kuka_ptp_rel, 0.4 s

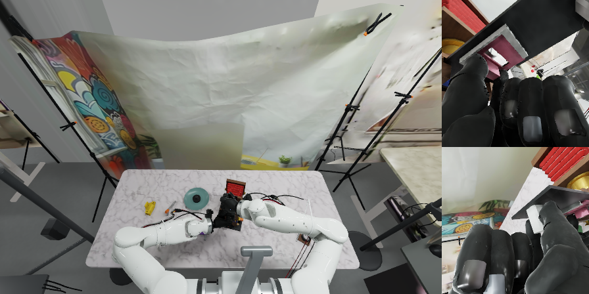R joints -16 -47 17 -125 -73 -37 34, 433 8 356, 49 -14 -86, -25 -97 1, 14, tips 25 -142 204, 33 -148 187, 12 -122 113, 25 -126 115, 25 -115 98. L joints 12 -37 26 -111 145 17 2, 437 6 242, 94 -24 -24, -24 -97 1, 23, tips -12 151 189, -2 172 193, -9 130 109, -4 127 98, 8 126 85. Camera -88 66 1320, 69 -1 -73, -1 -100 1

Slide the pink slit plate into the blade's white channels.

R: PTP_REL {A1 0.00, A2 0.00, A3 0.00, A4 0.01, A5 0.00, A6 0.05, A7 -0.06}
R: GRIP(0.0)
L: PTP_REL {A1 -1.99, A2 11.29, A3 2.28, A4 -10.14, A5 3.48, A6 -0.68, A7 1.31}
L: GRIP(27.3)
L: SET_index({index_x -0.6, index_y 1.1, index_z 0.5})
